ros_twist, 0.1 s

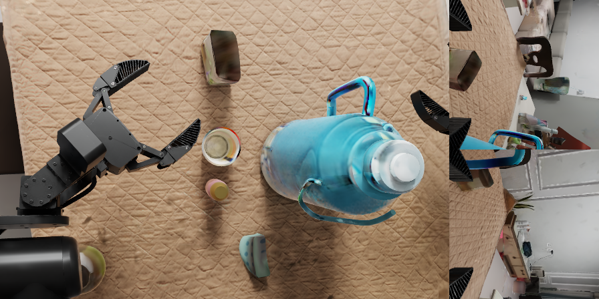R 440 -235 221, 61 78 -12, 78 -62 -4, 105. L 388 175 221, 62 -73 -28, -75 -66 7, 105. Camera 297 200 856, 0 -15 -99, 0 -99 15

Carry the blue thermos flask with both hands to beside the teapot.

right_twist: {linear: {x: -0.077, y: -0.002, z: 0.010}, angular: {x: 0.08, y: -0.03, z: 0.32}}
right_gripper: {position: 0.105}
left_twist: {linear: {x: -0.051, y: -0.085, z: 0.001}, angular: {x: -0.11, y: -0.10, z: -0.24}}
left_gripper: {position: 0.105}
